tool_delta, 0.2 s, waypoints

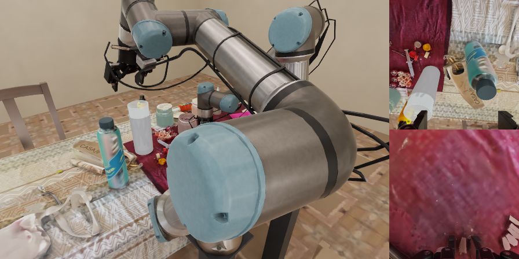R 50 674 995, 0 100 -1, -100 0 8, 24. L -216 262 730, -30 88 36, -74 2 -67, 87. Camera 688, 0 50 86, 100 0 0

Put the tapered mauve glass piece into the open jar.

R500500500500500502477 L500500500500500500501
